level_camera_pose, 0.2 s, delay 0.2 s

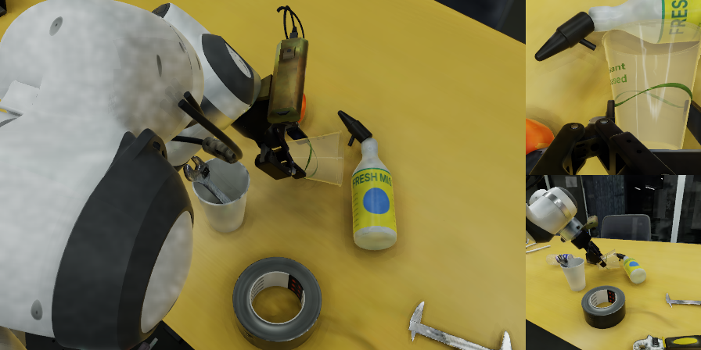R 63 742 534, 59 81 -4, -11 2 -99, 66. Camera 796, 0 83 56, 100 0 0
R516685384559581496489502401066

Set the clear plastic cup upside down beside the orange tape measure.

R515682381559581493489500401026
